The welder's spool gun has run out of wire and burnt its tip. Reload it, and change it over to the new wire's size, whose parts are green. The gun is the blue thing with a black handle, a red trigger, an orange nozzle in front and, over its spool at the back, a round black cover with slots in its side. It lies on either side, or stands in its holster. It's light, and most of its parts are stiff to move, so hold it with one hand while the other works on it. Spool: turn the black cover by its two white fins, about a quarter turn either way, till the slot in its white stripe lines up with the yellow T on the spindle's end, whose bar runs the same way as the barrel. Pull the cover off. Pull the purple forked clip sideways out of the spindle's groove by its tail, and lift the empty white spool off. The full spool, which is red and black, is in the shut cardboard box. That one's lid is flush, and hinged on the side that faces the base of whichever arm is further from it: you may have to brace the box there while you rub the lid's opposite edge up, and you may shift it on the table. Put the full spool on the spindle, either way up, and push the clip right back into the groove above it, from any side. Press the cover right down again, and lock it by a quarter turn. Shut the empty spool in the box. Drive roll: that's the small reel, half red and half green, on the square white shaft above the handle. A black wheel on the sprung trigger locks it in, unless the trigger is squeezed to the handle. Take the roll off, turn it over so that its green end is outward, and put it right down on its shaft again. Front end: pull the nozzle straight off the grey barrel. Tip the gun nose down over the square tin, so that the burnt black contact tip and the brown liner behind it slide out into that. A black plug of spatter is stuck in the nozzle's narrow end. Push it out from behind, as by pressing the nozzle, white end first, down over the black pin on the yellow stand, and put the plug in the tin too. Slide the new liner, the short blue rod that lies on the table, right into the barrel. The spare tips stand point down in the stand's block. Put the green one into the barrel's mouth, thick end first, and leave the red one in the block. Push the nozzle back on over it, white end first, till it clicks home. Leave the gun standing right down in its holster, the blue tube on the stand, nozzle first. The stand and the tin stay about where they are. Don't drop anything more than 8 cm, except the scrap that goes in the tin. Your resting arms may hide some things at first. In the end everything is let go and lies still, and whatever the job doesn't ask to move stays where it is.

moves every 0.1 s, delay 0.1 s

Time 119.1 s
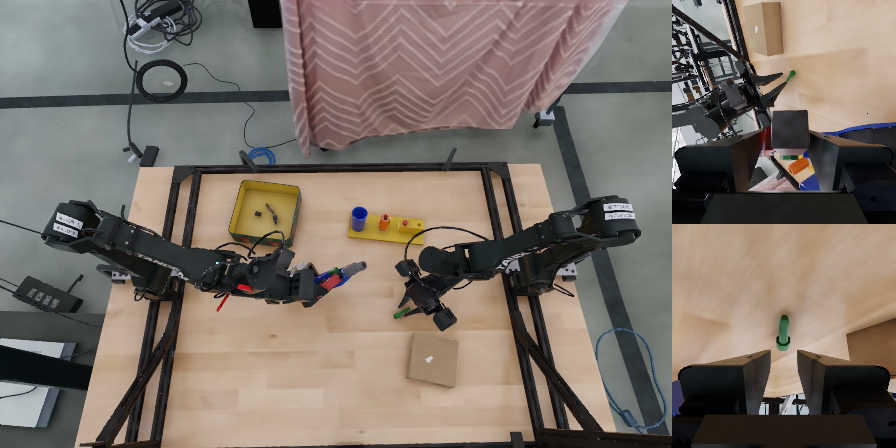C564 R540748306440571463552500415021 L491716309584554503447583516040

R500505500
R499511500501500501500
R500514500
R500513500
R500507500500501500479
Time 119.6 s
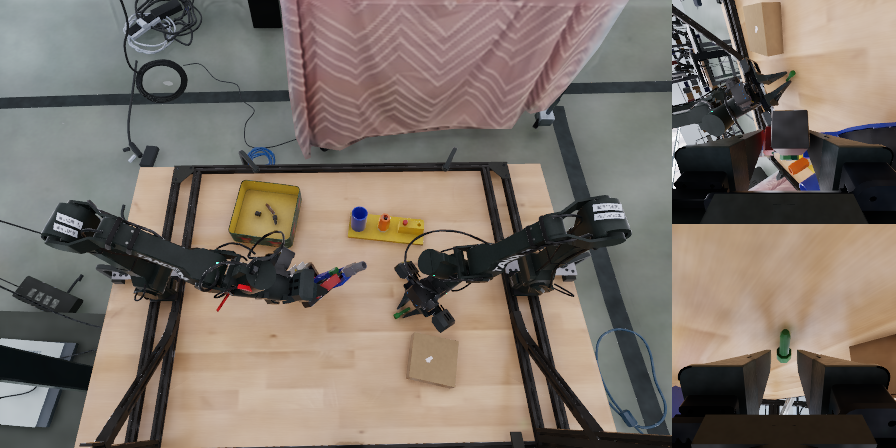C564 R539751306439571463552501415021 L491716309584554503447583516040

R500503500500501500479
R501501500500500500490
R501501500500500500493
R501501500500500500493
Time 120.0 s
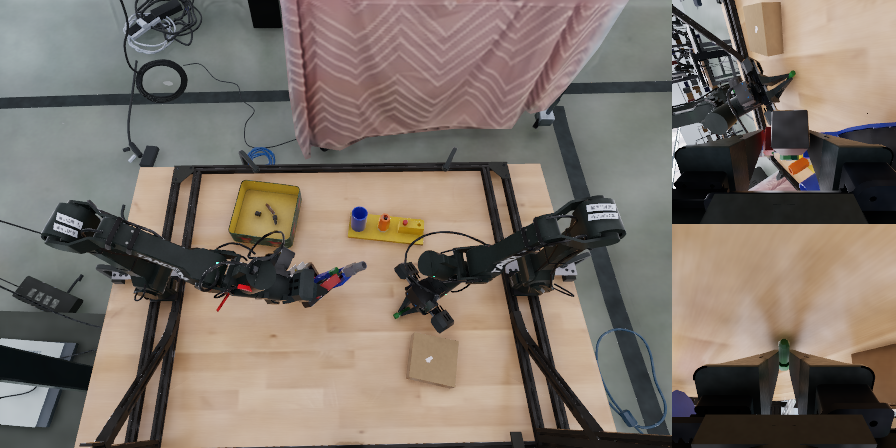C564 R539753306439570464552501414007 L491716309584554503447583516040

R501500501500500499493
R500488501498501498493
R499475501497502498493
R494456504484509491493
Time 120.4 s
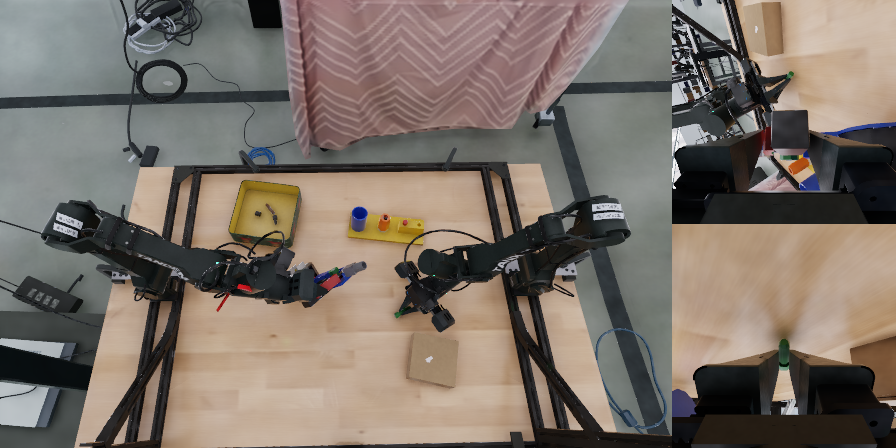C564 R540750306440571464551499414007 L491716309584554503447583516040

R490443508473515484493
R488439510466519480493
R488444509465519480493
R487451510465519480493
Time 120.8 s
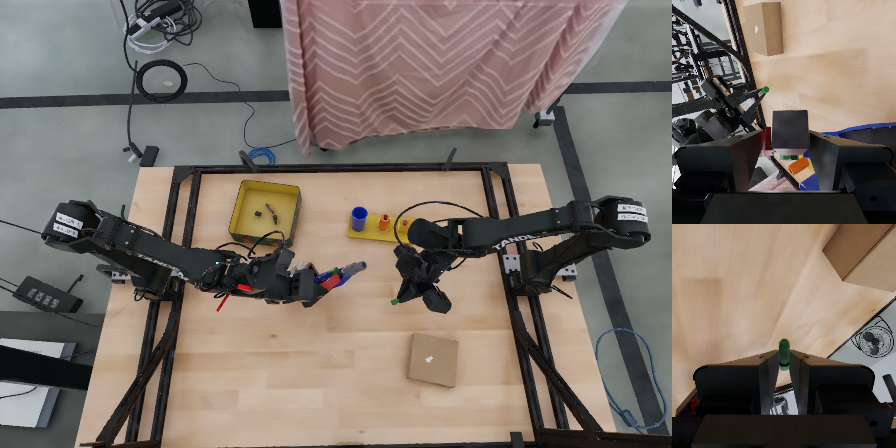C564 R535729309447569451527458413007 L491716309584554503447583516040

R488457509464519479493
R488462510464519479493
R487464510465519479493
R487467510465519479493
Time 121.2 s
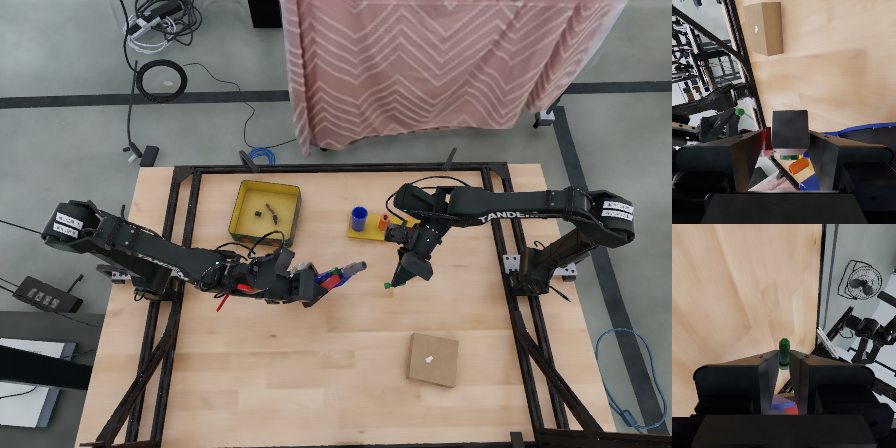C564 R530712313450556434486420442007 L491716309584554503447583516040

R487470510465519479493
R487476510464519479493
R487480511464519479493
R488488511467518480493
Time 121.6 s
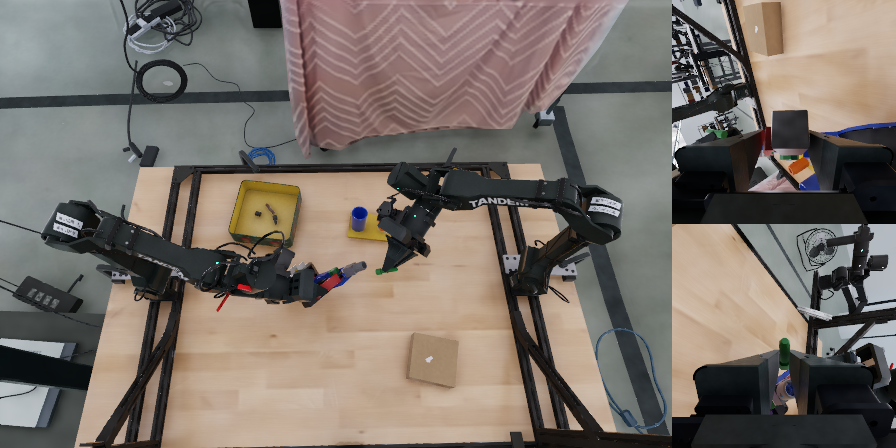C564 R524701317445539426450414493007 L491716309584554503447583516040

R488494510469517482493
R492498506478512487493
R494499505484508491493
R498499503493504496493
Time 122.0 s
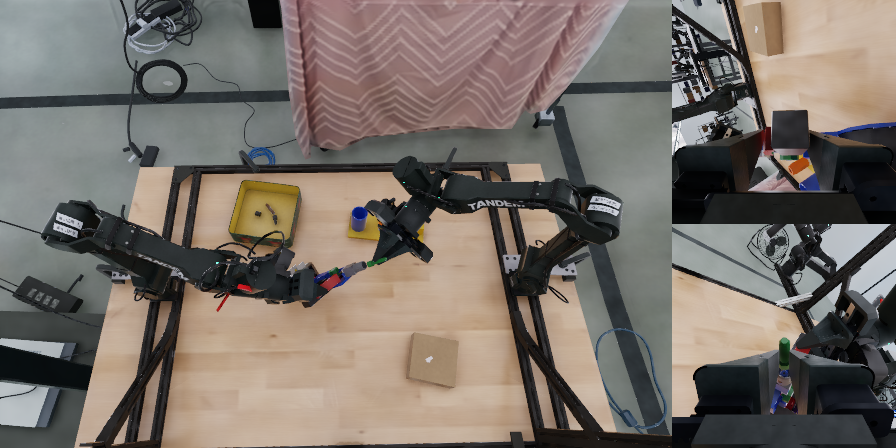C564 R520699320436526427434433534007 L491716309584554503447583516040

hold
hold
hold
hold
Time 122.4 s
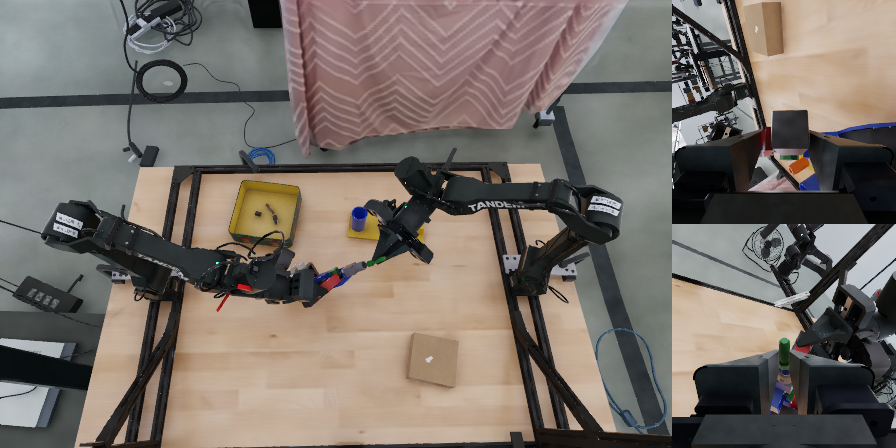C564 R520699320436524427433437538007 L491716309584554503447583516040

R498501501
R497503501
R495504501
R494506501
R492507500
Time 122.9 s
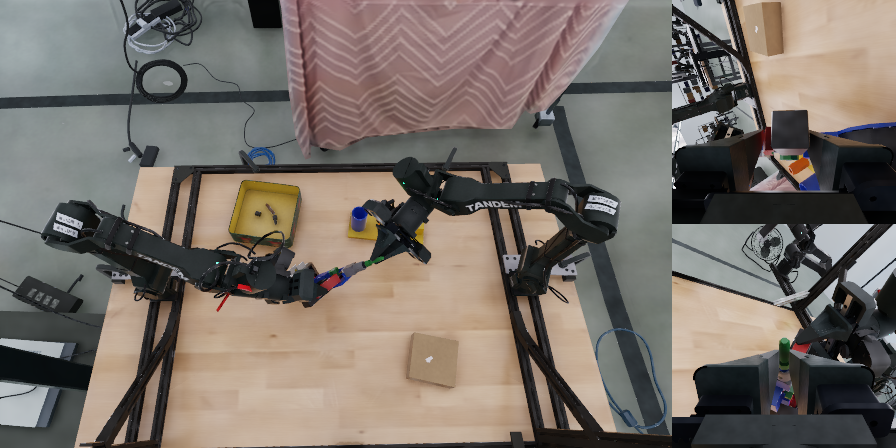C564 R518700321435524428433436538007 L491715309584554503447583516040

R491508500
R494505500
R498502500
hold
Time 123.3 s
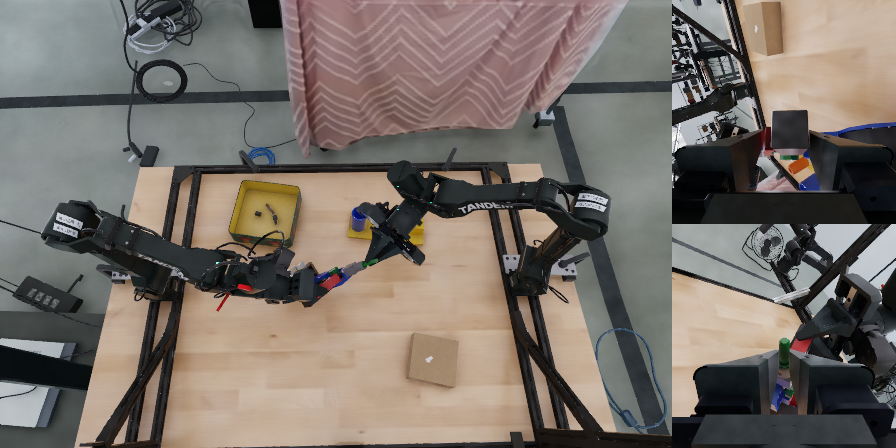C564 R516703320436524428433436538007 L491716309584554503447583516040

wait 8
R500500500500500500515
R500500500500500500515
R500500500500500500512
hold
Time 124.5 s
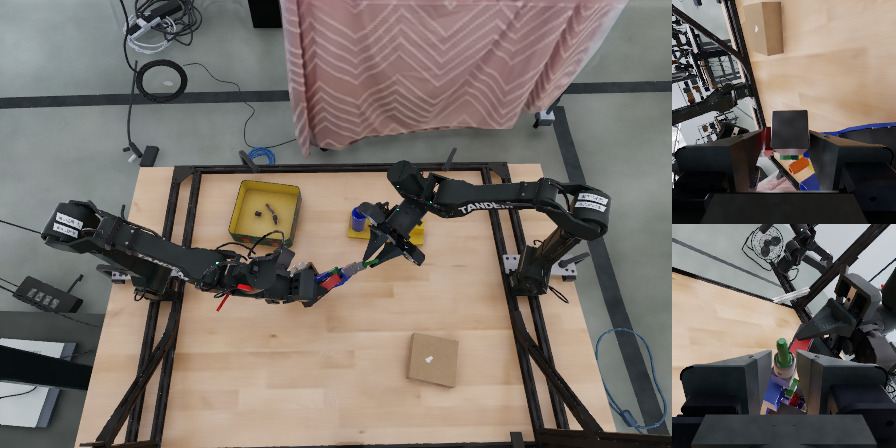C564 R516703320435524428433436538020 L491715309584554503447583516040

R509492501502500501500
R517484502504501502500
R528478509518502509500
R534477515532503515500
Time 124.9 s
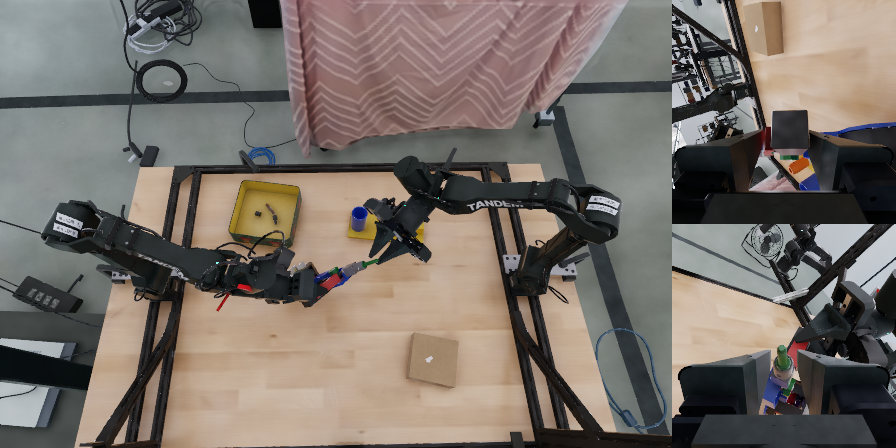C564 R520698322434526430435432535021 L491715309584554503447583516040

R532487522540503517508
R525497525542502516508
R519509527542499512509
R517515529543498510505
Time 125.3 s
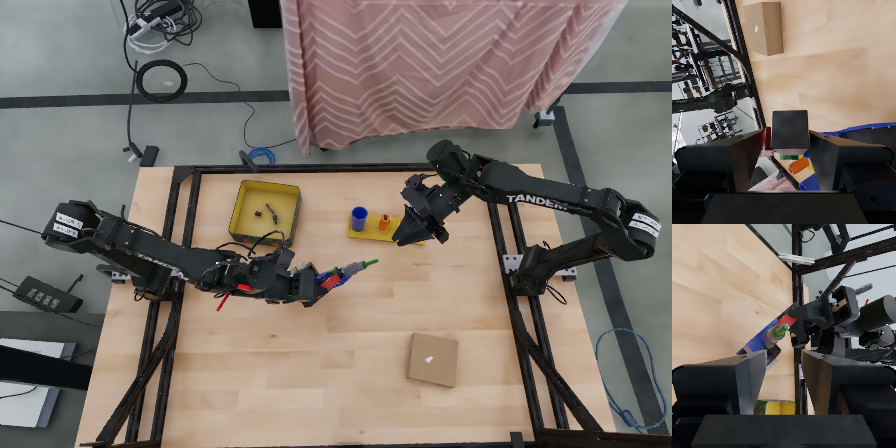C564 R531695331425542449455411494028 L491716309584554503447583516040

R515524531543496506507
R513527533544495504505
R510534534544492500507
R509539534543491498505
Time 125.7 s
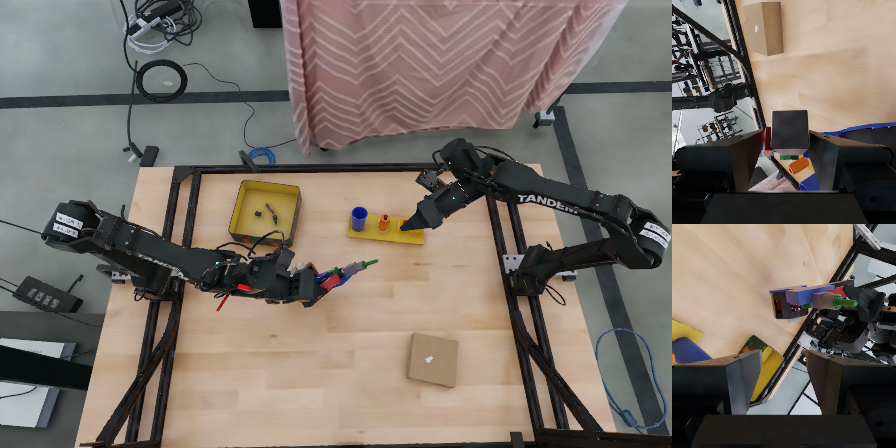C564 R537704344422557474466427440036 L491716309584554503447583516040

R504547535542489495506
R501553536541488492500
R496553532534489491500
R493550528529490492500
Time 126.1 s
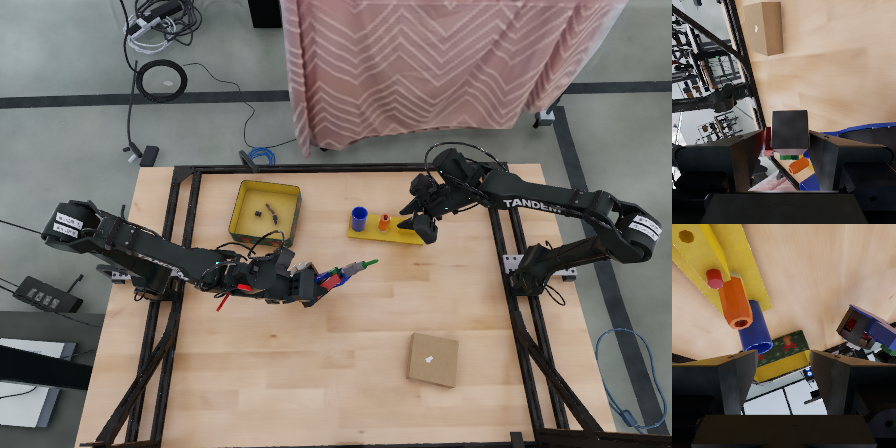C564 R538723358428570498478474406043 L491716309584554503447583516040

R494538519519493494500
R496525513513496496500
R498512506506498498500
R499504503
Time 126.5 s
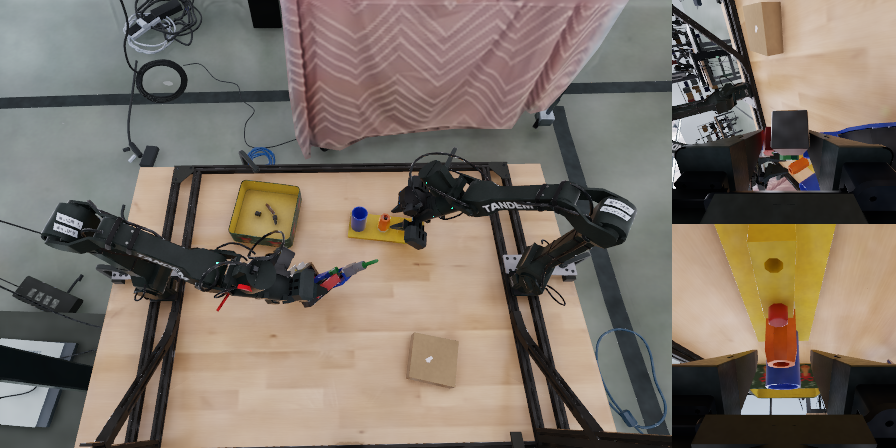C564 R535737365433573510486500401043 L491716309584554503447583516040

R500500500
hold
hold
R494506501
R487513502
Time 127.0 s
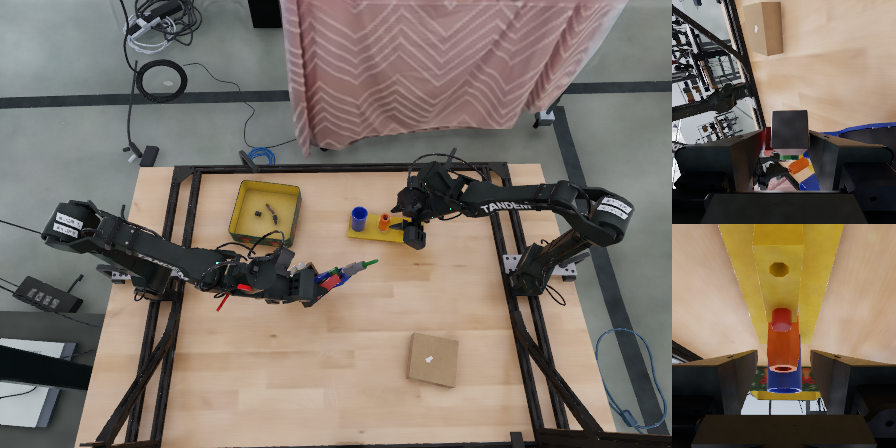C564 R535738365433573510486501401043 L491716309584554503447583516040

R485517502
R486515503500499500500
R492509502500499500460
R498503501500500499460
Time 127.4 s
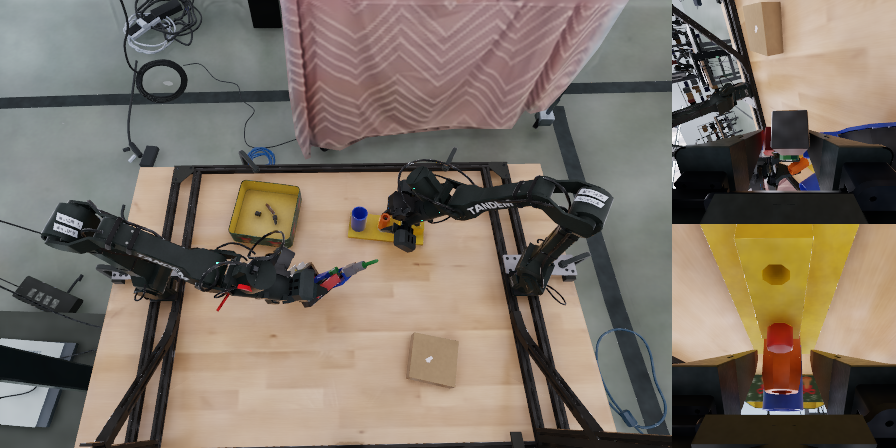C564 R530743366433574509487501401036 L491716309584554503447583516040

R500500500501500500470
R500499500501500500472
R500490500500500500472
R500480500500500500472
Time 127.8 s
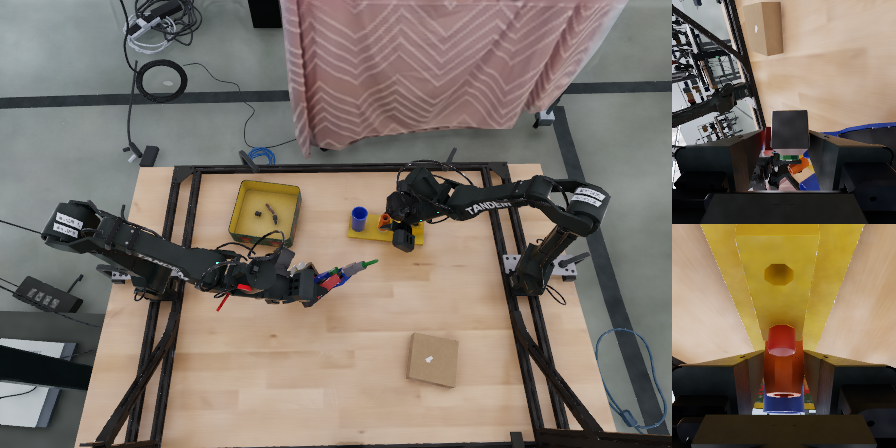C564 R530743366433574510487501401029 L491716309584554503447583516040

R500469500
R501464499
R501461500
R501462501
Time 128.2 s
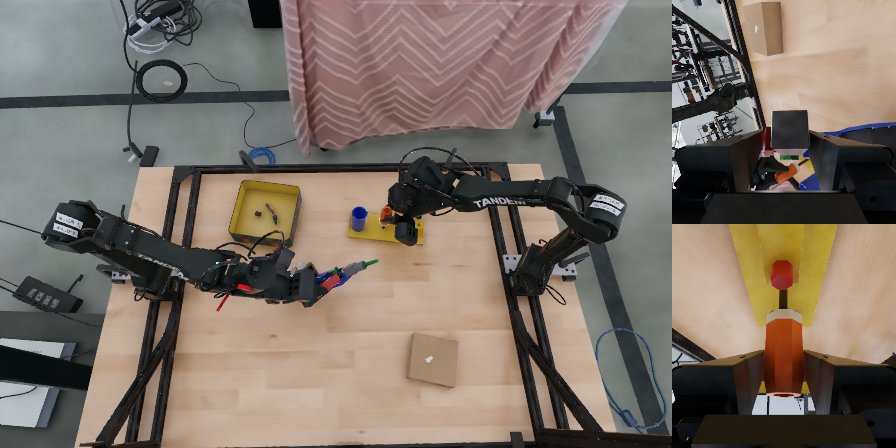C564 R530731366433574510487501401029 L491716309584554503447583516040

R500458495501497502490
R499454488502494505490
R497448476505487511490
R496445466507482515490
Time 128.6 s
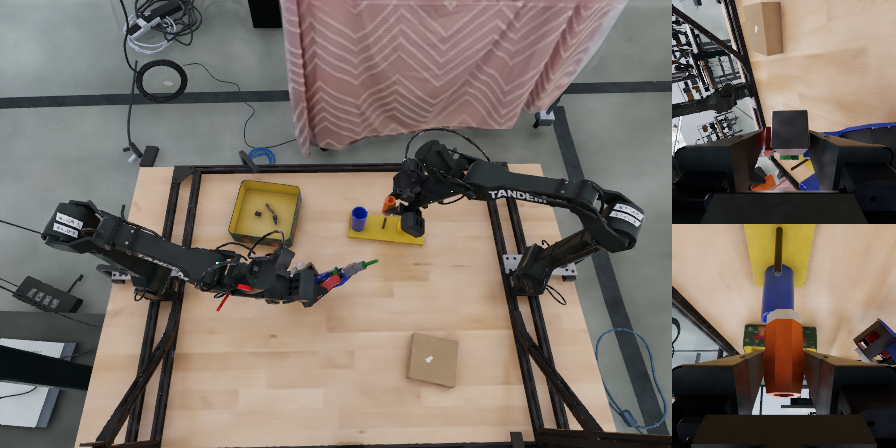C564 R529714363429570507493503400029 L491716309584554503447583516040

R496448457510477520490
R496452452511474522490
R496462446512471524490
R495469443513469525490
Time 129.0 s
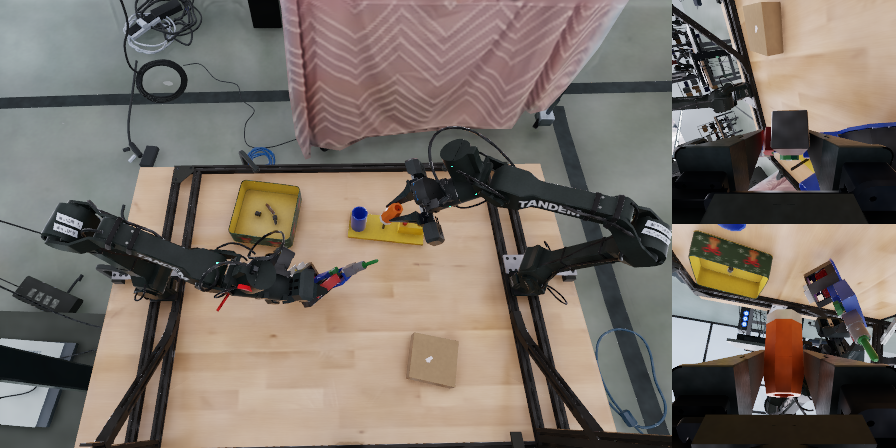C564 R527694345413547487523517404029 L491716309584554503447583516040

R496486447512471524490
R497497451510474522490
R499506464507481516490
R499508476505487511490
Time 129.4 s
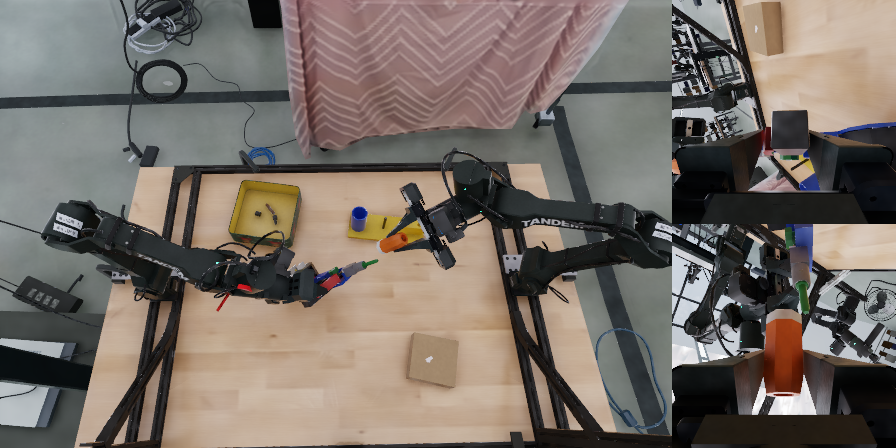C564 R526688325412522458547541422029 L491716309584554503447583516040

R499505490503494505490
R500502497
hold
hold
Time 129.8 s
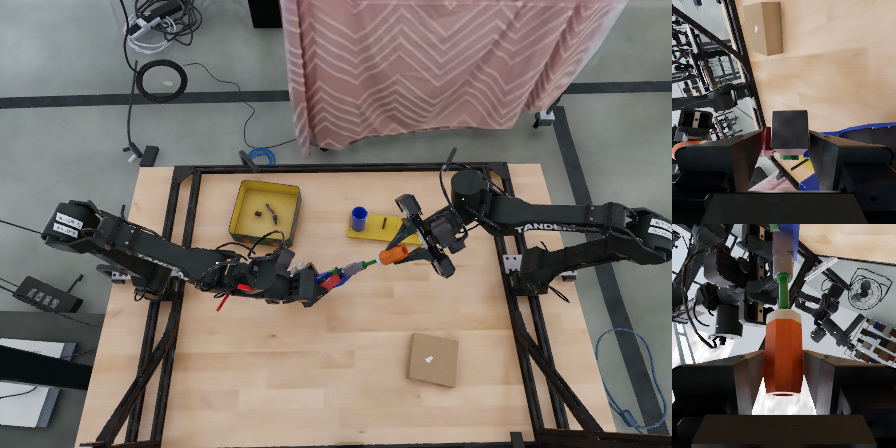C564 R526690321414517451551547428029 L491716309584554503447583516040

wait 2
R497503500499501500490
R494505500499502501490
R492507500
R491509500
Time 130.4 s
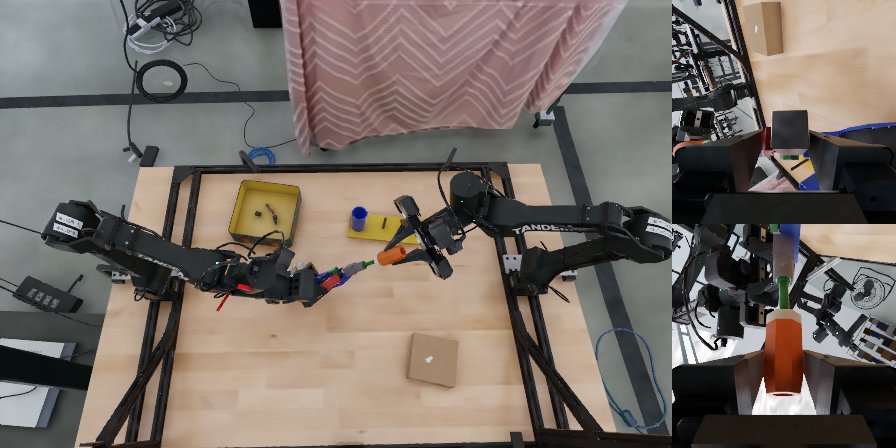C564 R525691320414516452549547427029 L491716309584554503447583516040

R488512500
R485514500
R485515501
R485515500
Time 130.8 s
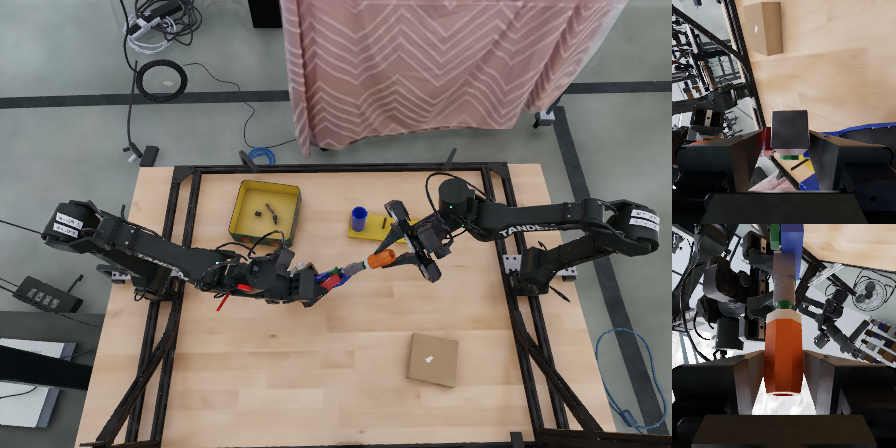C564 R520696320414516452549547427029 L491716309584554503447583516040

R488512500
R490508500
R491508500
R491507501
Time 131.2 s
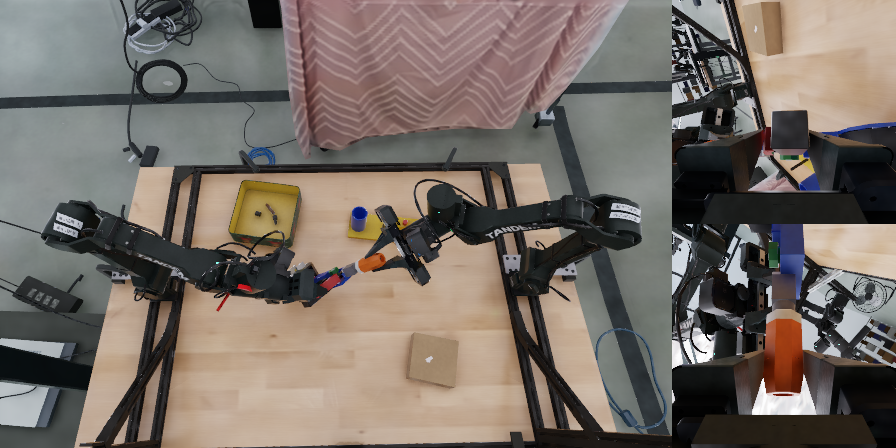C564 R515701320414516452550547427029 L491716309584554503446583516040

R492507501
R493507501
R495504500
R498502500
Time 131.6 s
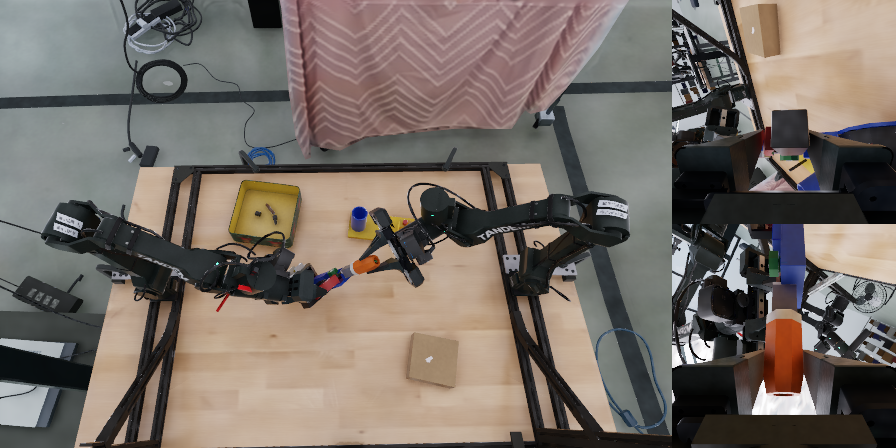C564 R513704320414516452550547427029 L491717309584555502445582517040

R499500500 L502496500
L502497500
L502497501
L502496501
L502496501
L502497501
L502497501
L502497501
L502496501
L502497501
L502497501
R501498500500500500517 L502497501
R503495500500500500517 L502497501
R502497500500500500515 L502496502
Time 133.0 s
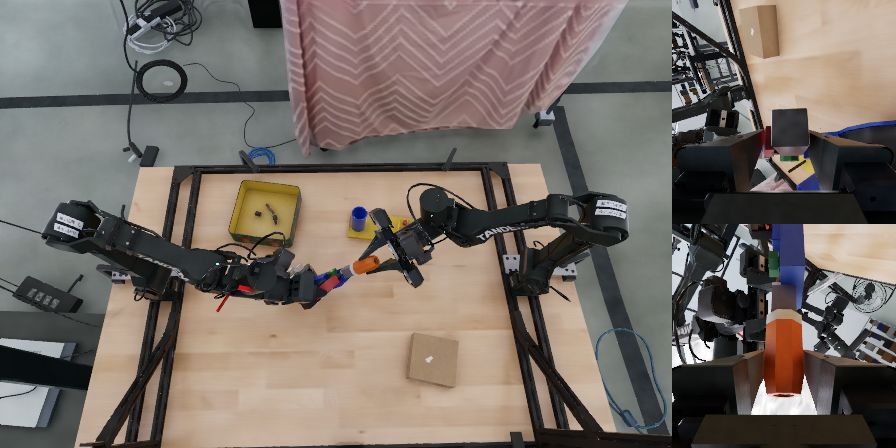C564 R513704320414516452550547427036 L491716309584554502446583516040

hold
R510499506 L492495504508502500490
R521497510 L485489508516504500490
R536487515501508496500 L474481514529507500490
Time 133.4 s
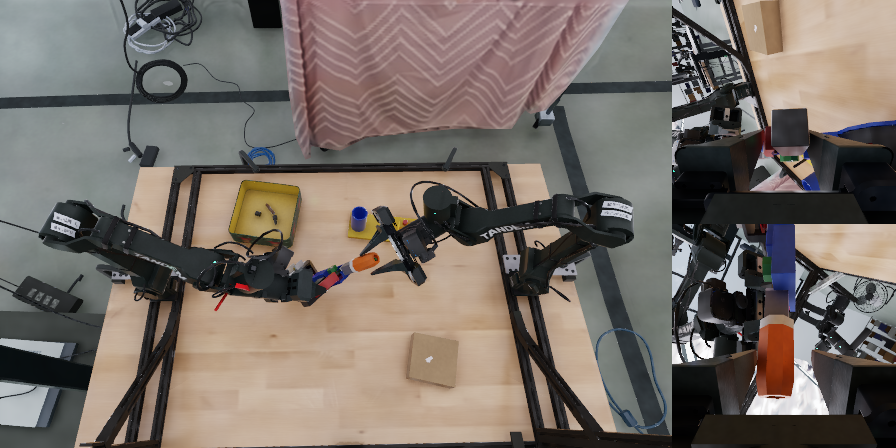C564 R515703322414516452549546426044 L490714310584553505447582523040

R546477517502514493500 L467476519537509500490
R547477527504527487500 L470474523542510501490
R544482536506536483500 L476477525543509502490
R531497541509538482500 L484480527543508505490
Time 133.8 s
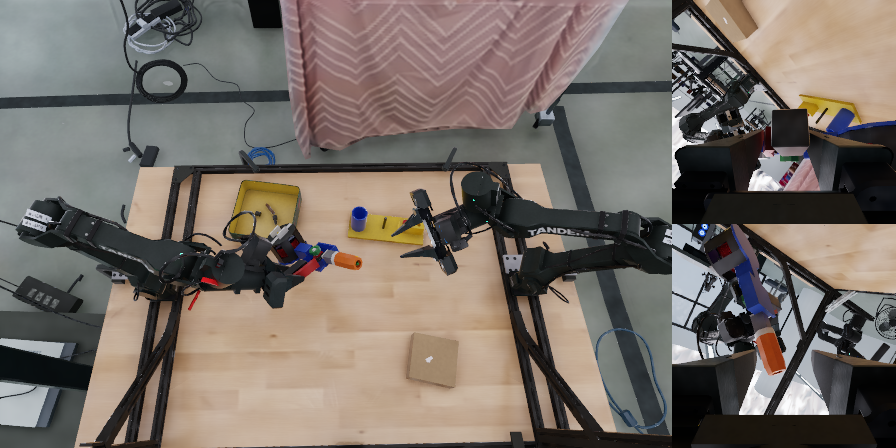C564 R532695331407529477535545418044 L478704317585549519452558566040

R519510542509535482500 L490483528543507507490
R506516533507525487500 L495484529543506509490
R497515523506516492500 L498486530542505510490
R496509510503506497500 L502487530542504512490
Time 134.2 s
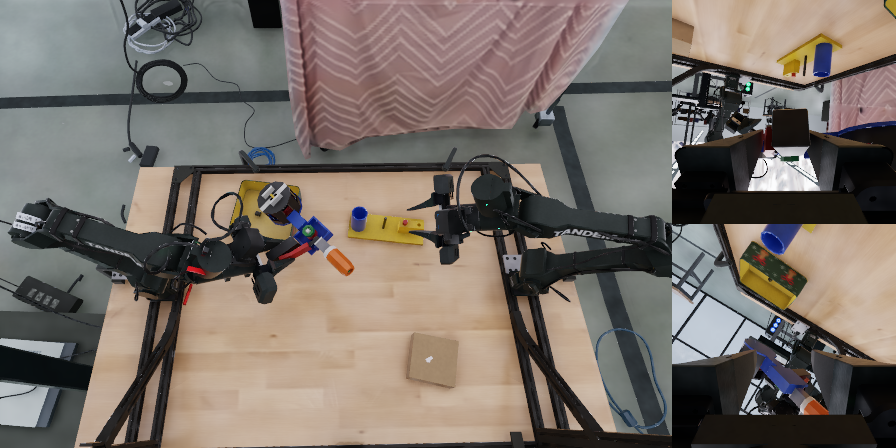C564 R538698346415549520509551415044 L475698328583542537458504591040

R498503503 L504488531541504514490
L508490532541503516490
L511492532540502518490
L515494532539501520490
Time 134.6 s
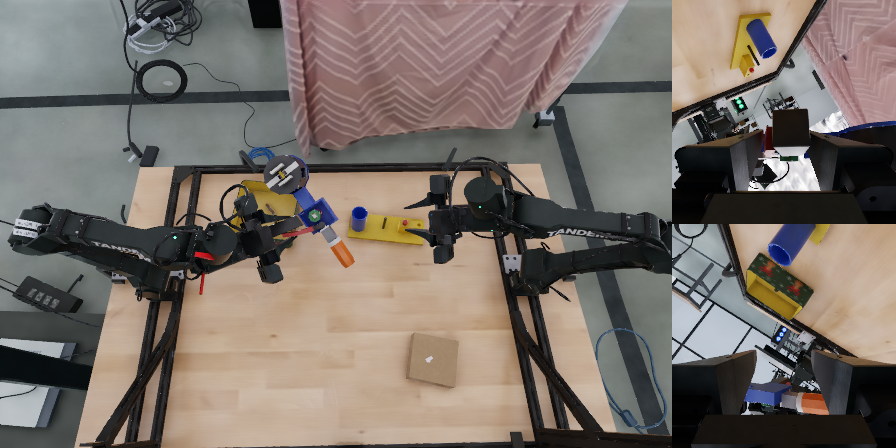C564 R537700347417550524507553415044 L477693341578533553469446578040

L518497533538500522490
L526499534537500524490
L532502534536499525490
L537506533532498524490
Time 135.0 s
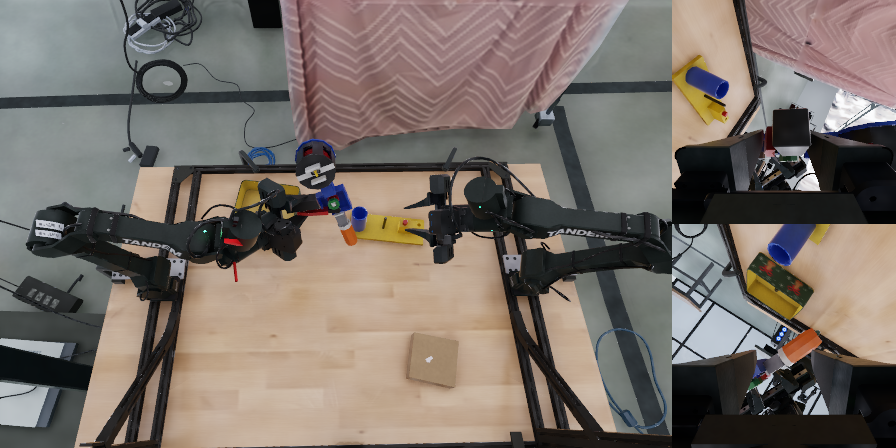C564 R537700347417550524507553415044 L485693355569526568496408539040

L540508531529497523490
L532506523521498517490
L521505516515498512490
L510502507507499505490
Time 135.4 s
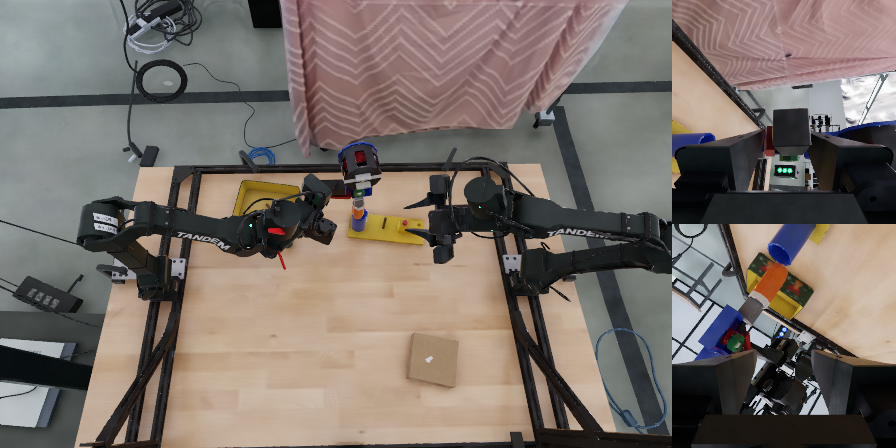C564 R537700347417550524507553415044 L498696366561519577524403505040

L504499503
hold
hold
hold
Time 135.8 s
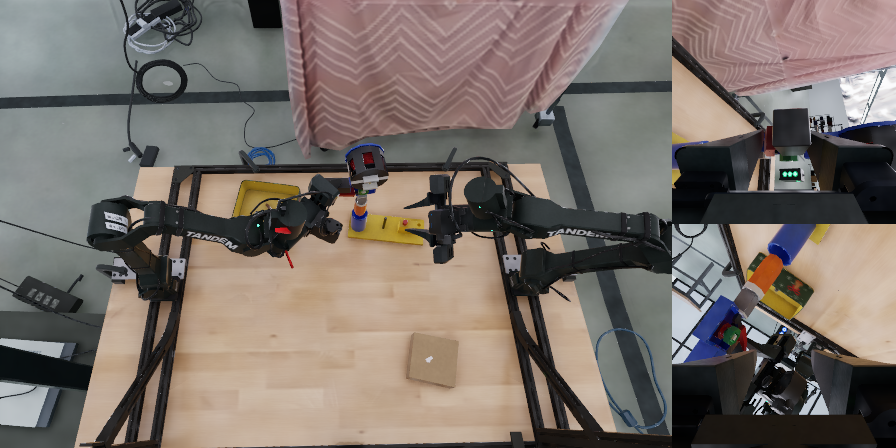C564 R537700347417550524507553415044 L500696367560518578527404501040

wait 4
L500506501499501501490
L500512502
L500521502
L500527501
L500531500
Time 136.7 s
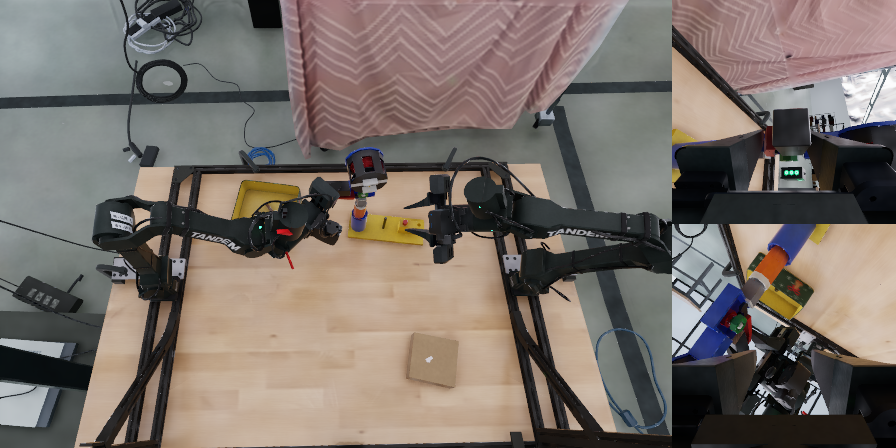C564 R537700347417550524507553415044 L500702368560519577527404502040

L500532500
L500526500
L500520500
L500515500
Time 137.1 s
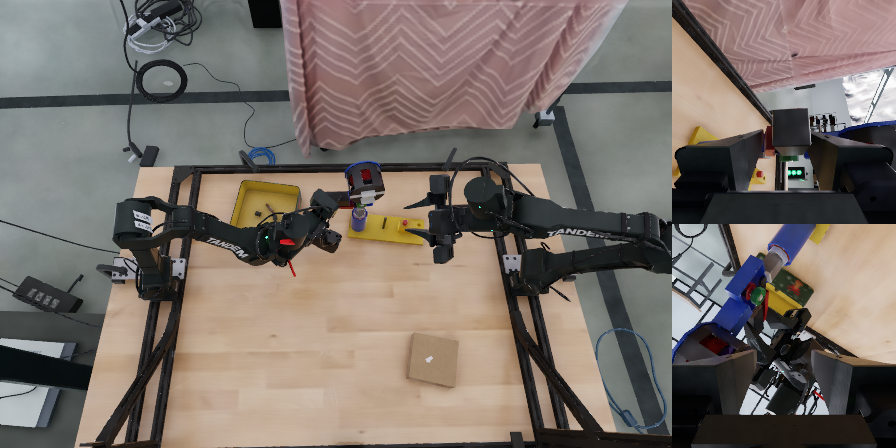C564 R537700347417550524507553415044 L500713368560519577527404502040

L501512499
L500507500
L500502500
hold
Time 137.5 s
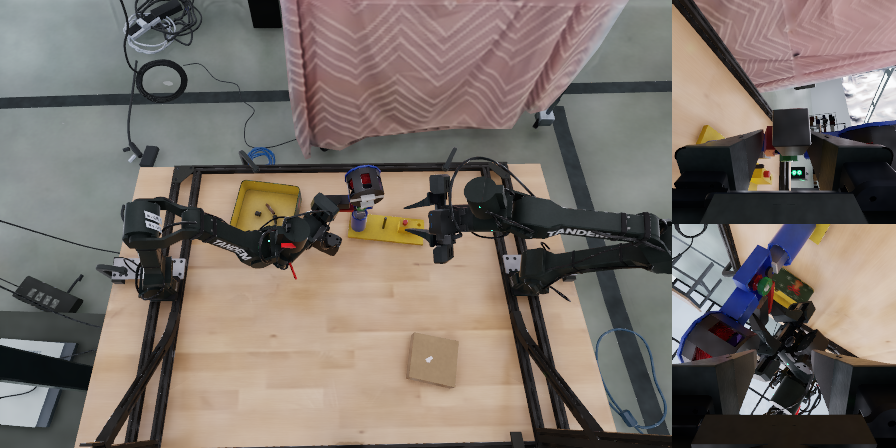C564 R537700347417550524507553415044 L500717368560519577527404502040

hold
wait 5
L500500499500501500540
L500500500500500500540
L500500500500500500535
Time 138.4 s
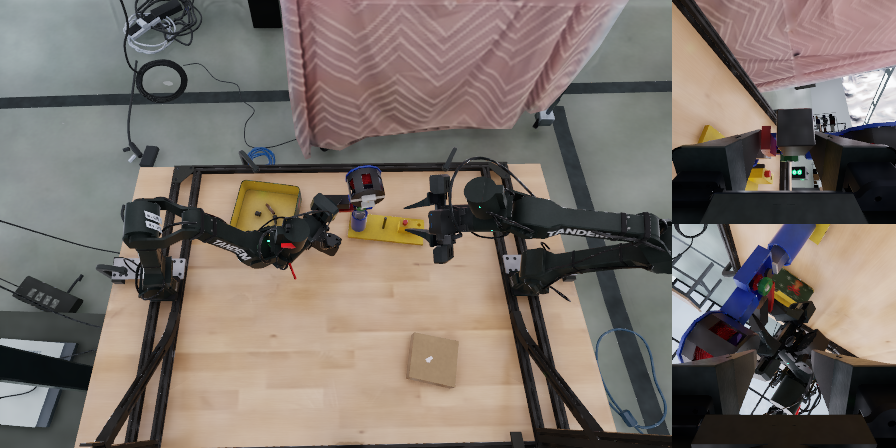C564 R537700347417550524507553415044 L500717368561519577527404502054

L500499500500500500515
hold
hold
L492498489
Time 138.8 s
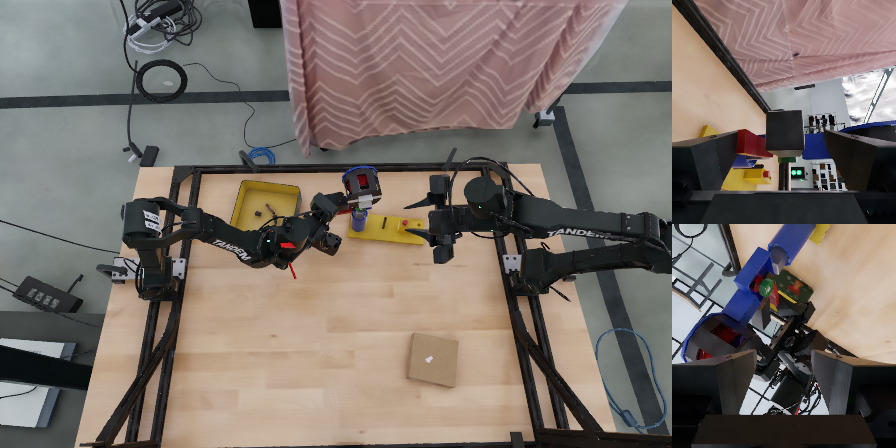C564 R537700347417550524507553415044 L500717368560519577527404502079

L483496480
L473494469
L468493464
L473494470
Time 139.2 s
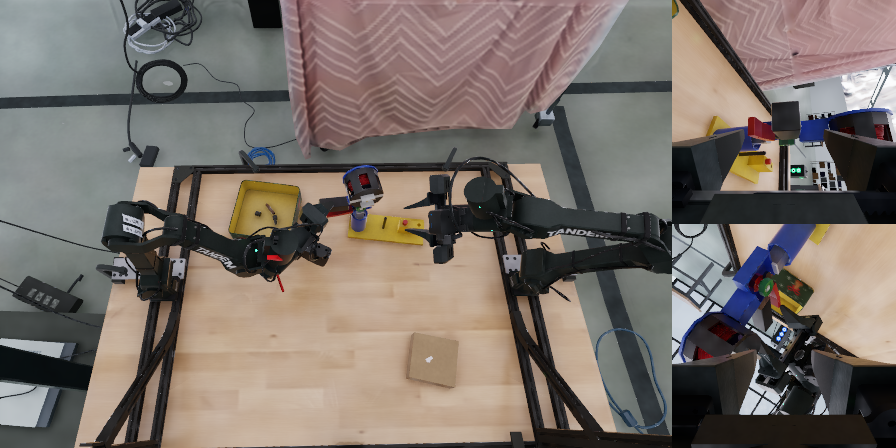C564 R537700347417550524507553415044 L493715358561518577527404502079

L480496478
L489498490
L496500496
hold
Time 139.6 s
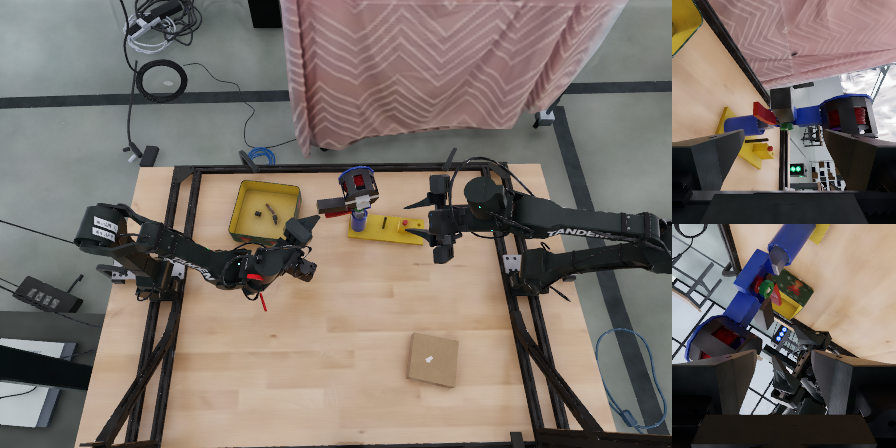C564 R537700347417550524507553415044 L486713350561518577527404501079

hold
hold
hold
hold
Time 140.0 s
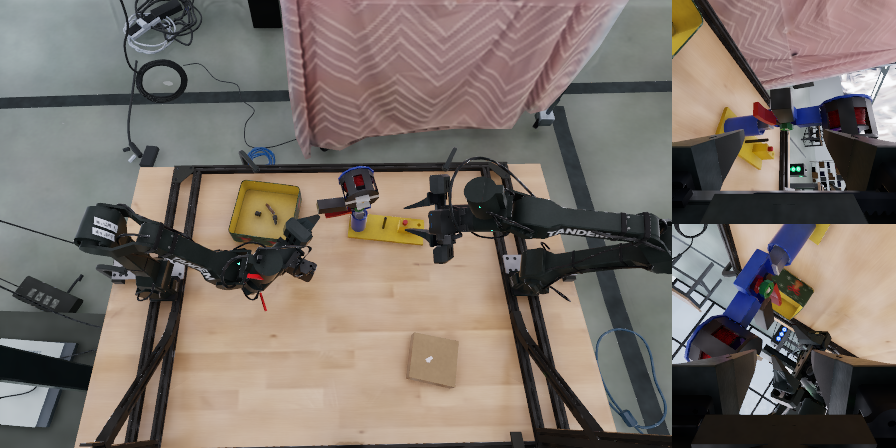C564 R537700347417550524507553415044 L486713350561518577527404502079

hold
hold
hold
hold
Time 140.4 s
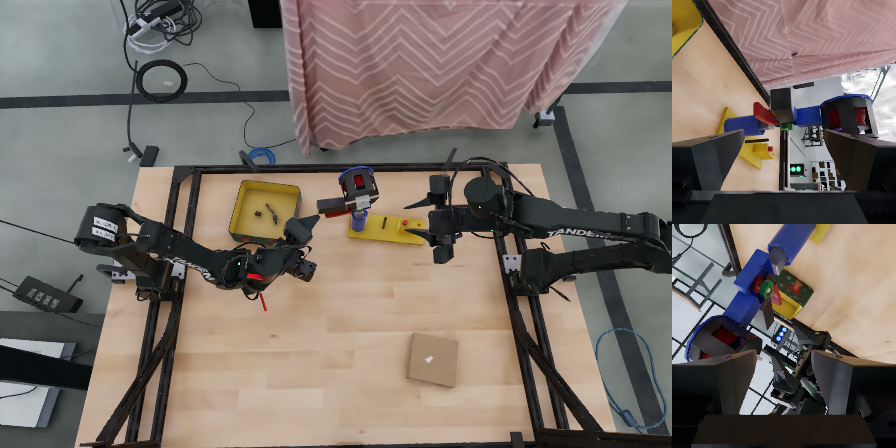C564 R537700347417550524507553415044 L486713350561518577527404502079

hold
hold
hold
hold
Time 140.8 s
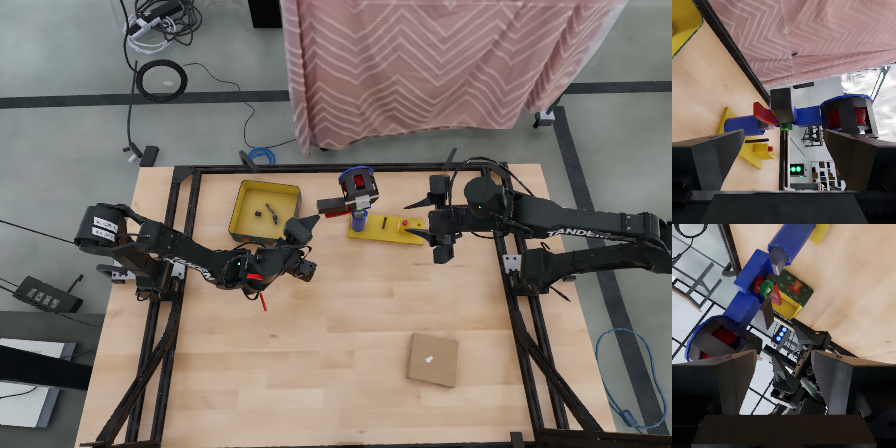C564 R537700347417550524507553415044 L486713350561518577527404502079

done
